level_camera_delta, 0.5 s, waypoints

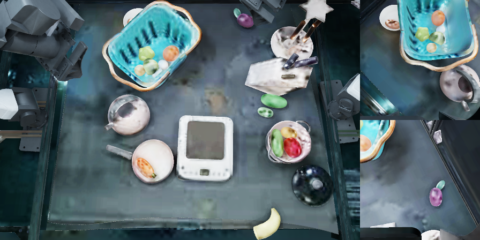R 228 638 483, -33 91 25, 46 -8 89, 68. L -277 614 307, 36 88 30, 67 -2 -74, 62. Camera 801, 0 96 27, 100 0 0

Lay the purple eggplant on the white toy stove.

R510569547505515497499 L499516497497501508499
